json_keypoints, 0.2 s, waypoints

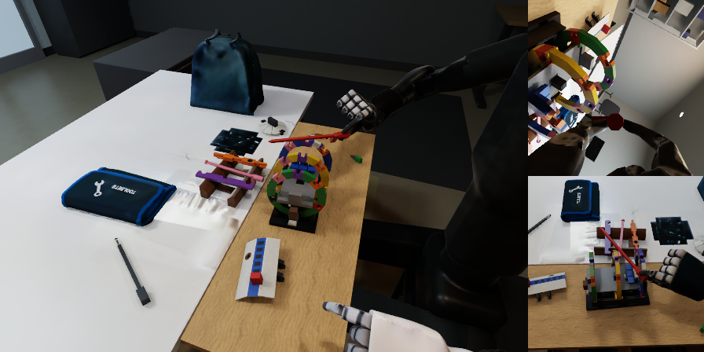R 367 -22 196, 48 85 -22, -33 41 85, 14, tips 9 94 175, 10 130 186, -6 89 119, -24 94 123, -44 99 121. L 298 367 146, 79 -36 -49, 61 40 69, 31, tips -14 100 176, -12 154 180, 3 103 116, 23 104 115, 41 111 118. Camera 312 608 570, 28 -72 -63, -93 -36 0
{"right": {"points": [308.9, -123.6, 222.4, 372.2, -28.7, 181.8, 361.3, -15.1, 210.4], "thumb": [9.3, 94.2, 175.3], "index": [9.6, 129.6, 186.0], "middle": [-5.8, 89.1, 118.7], "ring": [-24.1, 94.1, 123.4], "little": [-43.8, 98.6, 121.4]}, "left": {"points": [203.4, 409.5, 205.4, 313.8, 376.5, 163.4, 283.0, 356.5, 128.6], "thumb": [-13.5, 100.2, 175.8], "index": [-12.3, 153.6, 179.6], "middle": [3.4, 103.4, 116.2], "ring": [22.6, 103.8, 115.3], "little": [40.6, 111.5, 117.8]}}

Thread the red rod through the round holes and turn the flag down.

{"right": {"points": [302.9, -121.2, 220.7, 361.4, -21.3, 187.5, 354.8, -13.8, 204.8], "thumb": [9.4, 94.2, 175.3], "index": [9.6, 129.5, 185.9], "ring": [-24.1, 94.1, 123.3]}, "left": {"points": [203.3, 409.6, 205.3, 314.9, 377.5, 164.8, 281.6, 355.7, 127.1], "thumb": [-13.5, 100.5, 175.8], "index": [-12.3, 153.2, 179.5]}}
